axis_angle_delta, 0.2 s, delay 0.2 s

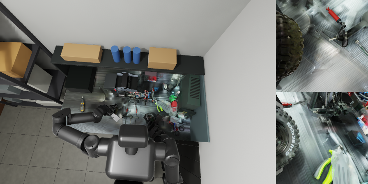R 264 -135 72, 66 14 -74, -25 -89 -39, 95. L 304 227 65, 23 -8 -97, -76 61 -23, 93. Camera 65 -19 1357, 32 1 -95, 8 -100 2

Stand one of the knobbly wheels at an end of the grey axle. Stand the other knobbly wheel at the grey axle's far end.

right position: 0.1 1.1 -0.4; rotation: 0.70 0.55 -0.46 16.8; gripper: 5.4
left position: -0.7 -1.0 -0.1; rotation: -0.88 0.28 0.39 14.8; gripper: 5.2
